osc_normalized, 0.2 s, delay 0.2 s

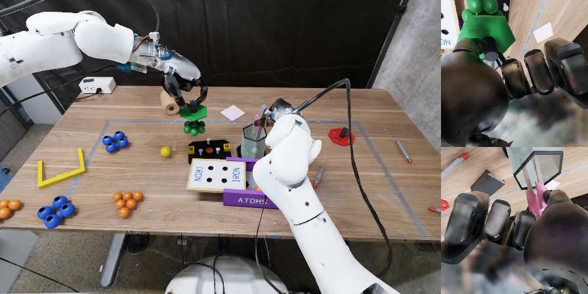R 574 -92 168, 46 40 -79, -67 74 -2, 22, tips -20 -144 239, -19 -177 240, -3 -138 146, 20 -138 142, 36 -148 131. L 562 109 235, -11 -13 -99, 77 -63 0, 17, tips -27 154 226, -29 180 227, -6 148 137, 11 154 131, 27 162 117. Camera 30 23 631, 68 1 -73, 1 -100 -1

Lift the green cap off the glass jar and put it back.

[-0.001, 0.004, 0.014, 0.002, -0.005, 0.001, 0.50, 0.000, 0.000, 0.000, 0.000, 0.000, 0.000, 0.000, 0.000, 0.000, 0.000, 0.000, 0.000, 0.000, 0.000, 0.000, 0.000, 0.000, 0.000, 0.000, 0.000, 0.000, 0.95, 0.000, 0.000, 0.000, 0.000, 0.000, 0.000, 0.000, 0.000, 0.000, 0.000, 0.000, 0.000, 0.000, 0.000, 0.000]
